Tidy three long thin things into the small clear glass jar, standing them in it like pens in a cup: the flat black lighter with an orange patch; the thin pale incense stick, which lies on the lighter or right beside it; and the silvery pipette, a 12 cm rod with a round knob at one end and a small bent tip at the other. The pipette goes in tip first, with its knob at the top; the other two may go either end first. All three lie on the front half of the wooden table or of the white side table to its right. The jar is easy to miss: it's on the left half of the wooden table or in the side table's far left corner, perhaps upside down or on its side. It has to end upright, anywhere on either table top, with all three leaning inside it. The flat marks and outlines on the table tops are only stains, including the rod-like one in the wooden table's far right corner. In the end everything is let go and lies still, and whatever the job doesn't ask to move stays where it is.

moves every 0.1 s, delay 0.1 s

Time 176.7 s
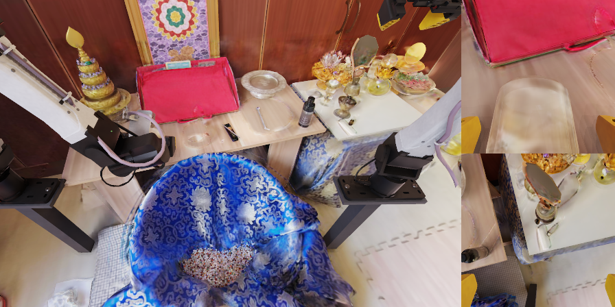C549 R608552401498588547600500504094 L445620370509544589600500490086

L498500501
L498500501
L498500501
L498500501
L498500501
L498500502
L498500501
L498499501
L498499501
L498499501
L498499502
L498499501
L498499501
L498499502
L498499501
L498499501
L498499502
L498499501
L498499501
L499499501501500500500
L500500500500500500500
L499500500500500500463
L499499500500500500463
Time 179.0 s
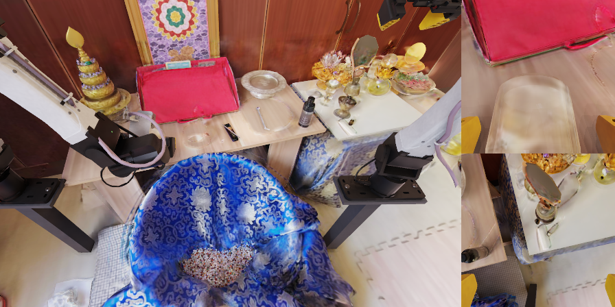C549 R608552401498588547600500504094 L445620370509545589600501490076

L499499501501500500483
hold
hold
L499498501
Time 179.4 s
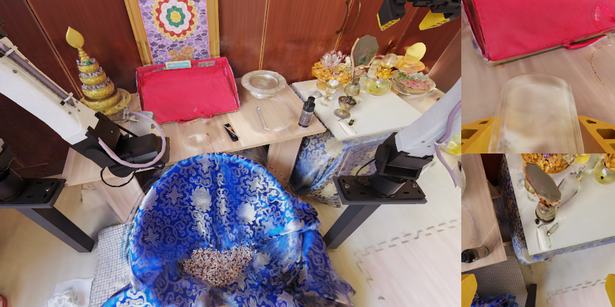C549 R608552401498588547600500504094 L445620370509545589599501490053

L502494500501500499506
L504488500501500497500
L506480498501500496500
L507471496501499496500
L510461493498498494500
L517452491497497489500
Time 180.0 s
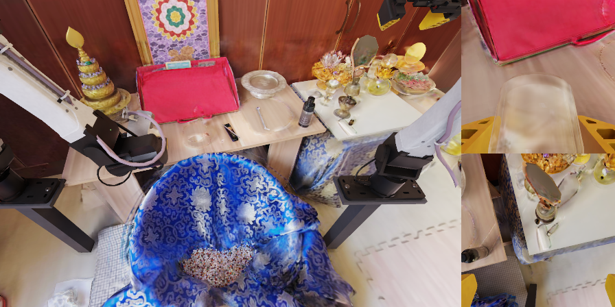C549 R608552401498588547600500504094 L442619370505547588599508490053

L525455493491495483500
L528463495486492481500
L528475499482490481500
L528482502480488482500
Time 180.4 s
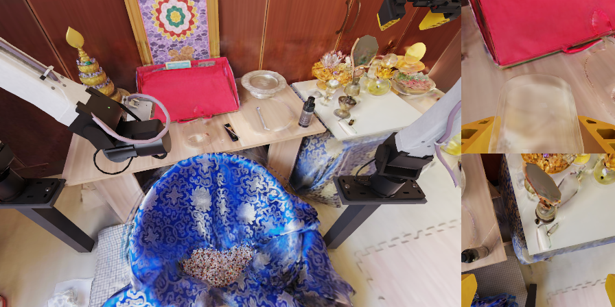C549 R608552401498588547600500504094 L445612367504554584600505493053

L526487504478487483500
L526492503478487485500
L524497501477488486500
L523498500477488487500
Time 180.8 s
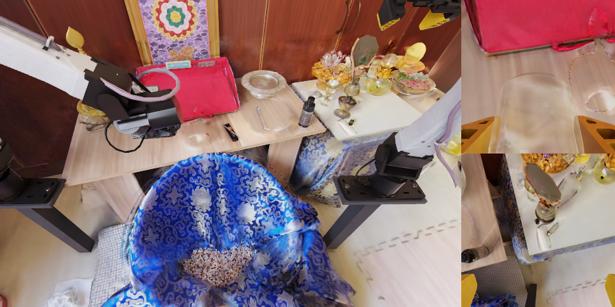C549 R608552401498588547600500504094 L452608369501573568599492508053

L523497500477488487500
L524496500477488487500
L524496500477488487500
L523495499476488488500
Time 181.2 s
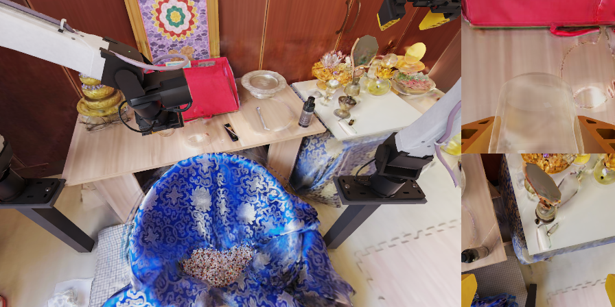C549 R608552401498588547600500504094 L456609370500588548597488522053

L524495499476488488500
L525494499476488487500
L525494499476488487500
L524494499476488487500
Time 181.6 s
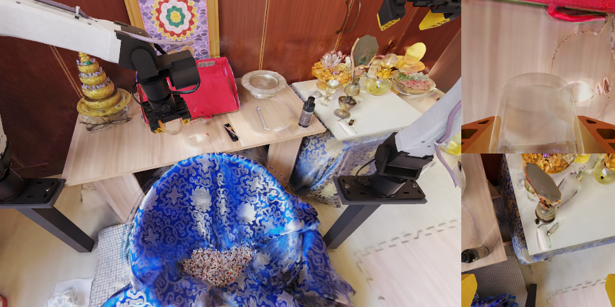C549 R608552401498588547600500504094 L461610372503597526592487537053

L524495499476488487500
L524495498476488488500
L524495497476488488500
L525494497475488487500
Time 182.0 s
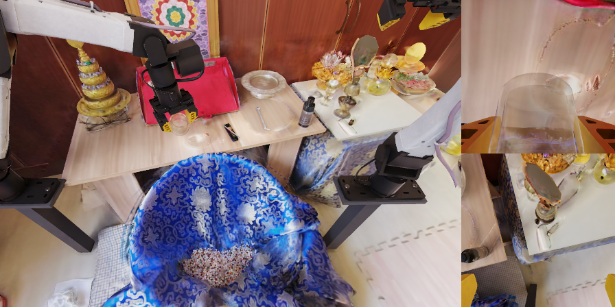C549 R608552401498588547600500504094 L464611373509599506586490549053

L524494496475488488500
L523495496475489488500
L522499496478490489500
L521502496479491490500
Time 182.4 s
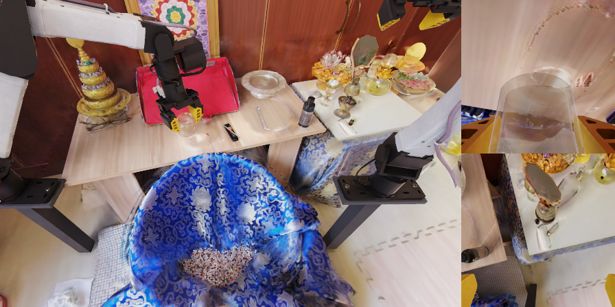C549 R608552401498588547600500504094 L469613374519597483578496562053

L517505495484493492500
L514505495489495493500
L512503496493496494500
L507505495493497496500
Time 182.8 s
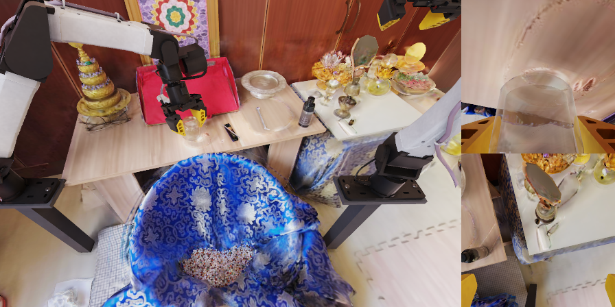C549 R608552401498588547600500504094 L473617374526592472575500566053

L503508495494497499500
L503509496495497499500
L503509496496497499500
L502509496496498500500
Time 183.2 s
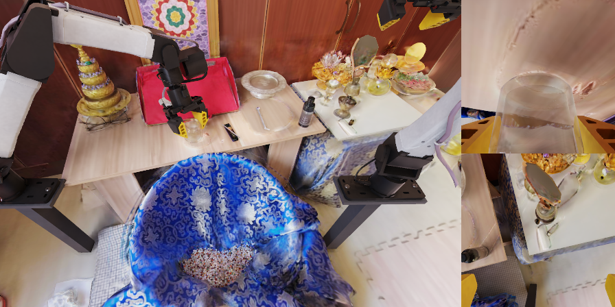C549 R608552401498588547600500504094 L474619374528591470574500567053

L502508496496498500500
L502505496496498500500
L501505496496498500500
L501505496496498500500
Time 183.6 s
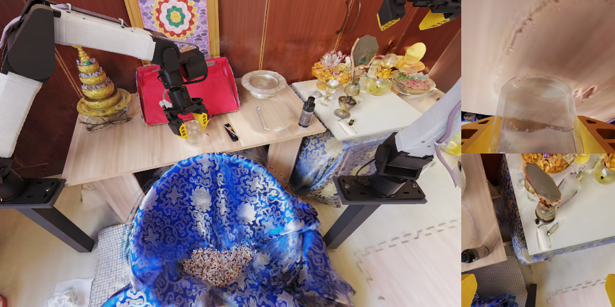C549 R608552401498588547600500504094 L474620374528591470574499567053

L501505496496498500500
L500505496497498501500
L500505497497498501500
L500505497497498501500
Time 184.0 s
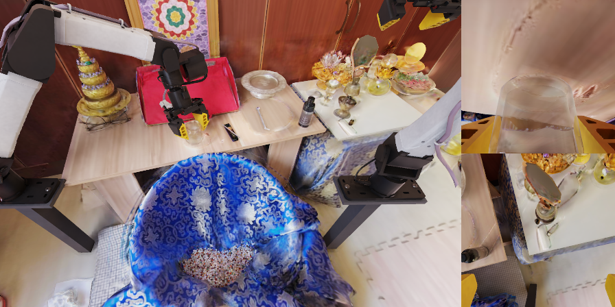C549 R608552401498588547600500504094 L474620374529591469574500567053

L500505497497498501500
L500505497497498501500
L500505497497498501500
L500505497497498501500
L499504498
L499504498
L499504499
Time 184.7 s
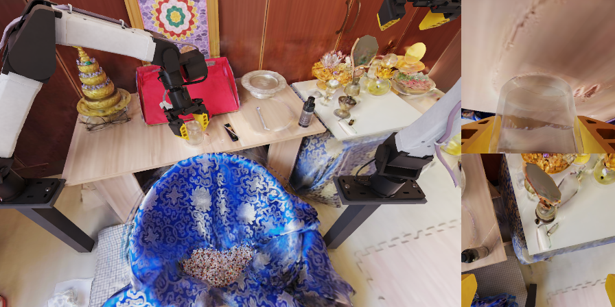C549 R608552401498588547600500504094 L474620373530590468573501568053

L499504499
L499504499
L499504499
L499504499
L498504499
L498504500
L498504500
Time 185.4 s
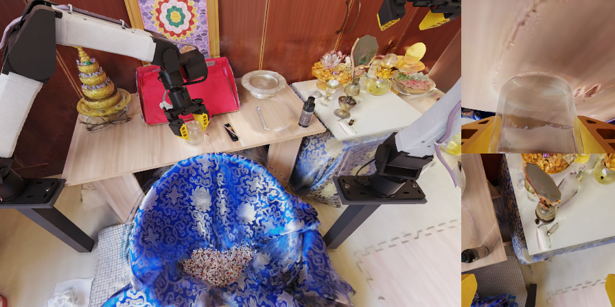C549 R608552401498588547600500504094 L475620373530590467573501569053

L498504499
L498504500
L498504500
L498504500
L499502500
L500499500500500500500
L500499500500500500533
L500499500500500500534
L500497500500500500518
L501494501
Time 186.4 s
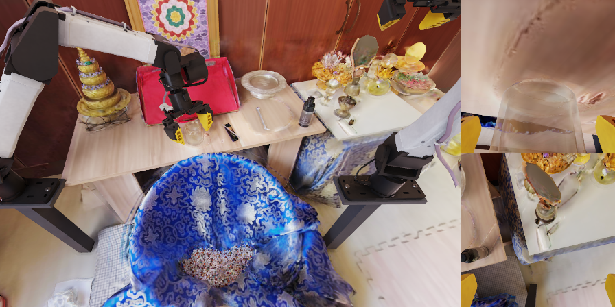C549 R608552401498588547600500504094 L474622373529590466572502569085

L501493501
L501493501
L501493501
L501493501
L501493501
L501493501
L501493501
L501493501
L501493501
L501493501
L501493501
L501493501
L501493501
L501493501
L501493501
L501493501
L501493501
L502493501
L502493502
L502493502
L502493502
L502493502
L502493502
L502493502
L502494502
L502494502
L502494502
R496499498501499500500 L504488503502501497500
R492498495502499500500 L506483504503501496500
R484502494502497500500 L506474506504501495500
R475507494501495500500 L505467508504500494500
R468514494500495500500 L500457511504501495500
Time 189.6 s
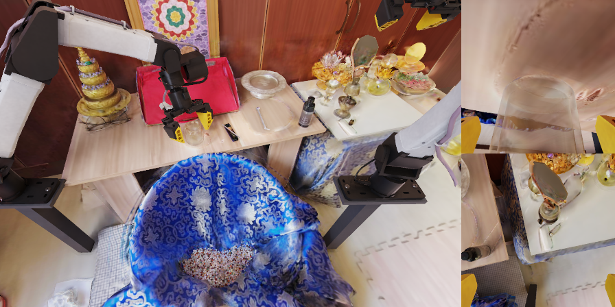C549 R606552400497588548600500506094 L474621373529590466572503569086

R465519494498495500500 L496449513504501496500
R474516494 L498454512504502495500
R475515495499499500500 L494457511507504494500
R472517495500498500500 L487458509509507495500
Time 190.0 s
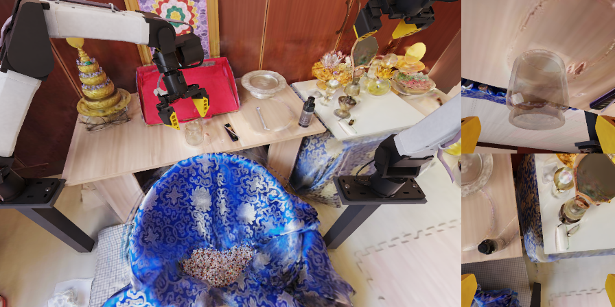C549 R594557399491589546599501517094 L472610376529590466571503570086

R467520493499496501500 L481455509511508496500
R479514494 L489463510511507495500
R478513494499500500500 L488465509513508494500
R473514494500498500500 L484468507514510494500
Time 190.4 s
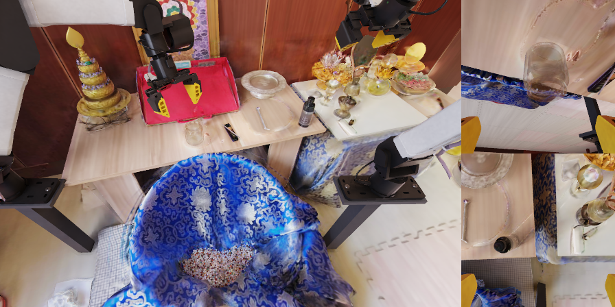C549 R583563398487589543597502525094 L467599378529591471575497566086

R466518492500496500500 L478466506515511495500
R477514493 L480474504512509497500
R477514493500499500486 L479478503512510498500
R473515493501499500486 L477482501512511499500
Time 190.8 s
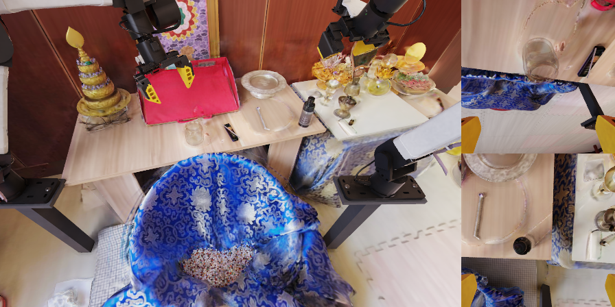C549 R573568396484590542595502532094 L463589380533592479579485560086

R467519491501497500493 L474478501513511499500
R477515493 L479480502512509499500
R478516494500499500480 L479479502512510498500
R473518494500498499480 L477481501513510499500
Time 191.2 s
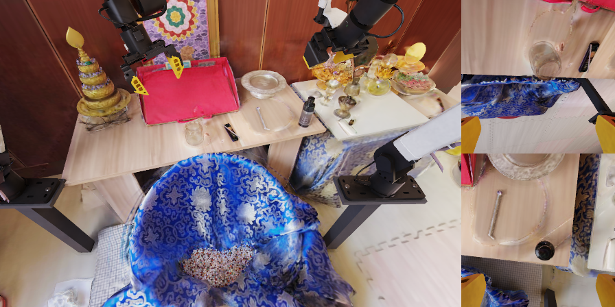C549 R562572394480589542592502539075 L456582380534593486583477551086

R466523492499496499491 L474480502514511499500
R476520494 L480483501512509499500
R477521494499500499481 L480483502512509499500
R473521493501499499481 L478484501513510499500
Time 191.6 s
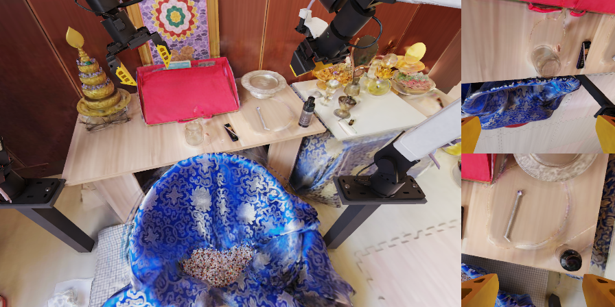C549 R551577391476588541589503546056 L450575381536593494586469541086

R467525491500497498491 L476482502514511499500
R478521493 L481484502512509499500
R479521494500499498480 L482484502513509498505
R475522494501499499480 L480485501513510499500
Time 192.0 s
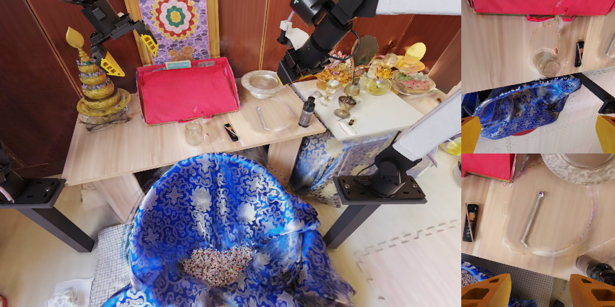C549 R541582389474588540586502552037 L444568381539592502587462531087

R468526491501497499491 L477482502515510499500
R478523492 L482484502513509499500
R479523492500499498491 L482485502513509499500
R475523492501498499491 L481486502514509499500
